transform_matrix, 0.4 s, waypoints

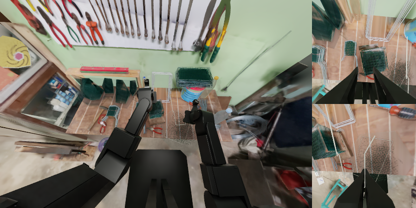R 442 -162 167, 31 20 -93, -13 -96 -25, 1. L 543 78 223, 38 0 -93, 5 -100 3, 36. Base. Camera 218 23 733, 50 1 -86, 1 -100 -1
right matrix: 0.941 -0.134 0.312 0.442 -0.203 -0.959 0.199 -0.162 0.272 -0.251 -0.929 0.167; gripper: 0.001
left matrix: 0.924 0.055 0.379 0.543 0.061 -0.998 -0.005 0.078 0.378 0.027 -0.925 0.223; gripper: 0.036
base: 0.000 0.000 0.000

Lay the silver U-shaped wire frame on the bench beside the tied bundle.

right matrix: 0.940 -0.127 0.317 0.451 -0.205 -0.952 0.226 -0.107 0.273 -0.277 -0.921 0.180; gripper: 0.000
left matrix: 0.930 0.060 0.364 0.552 0.070 -0.997 -0.016 0.057 0.362 0.040 -0.931 0.222
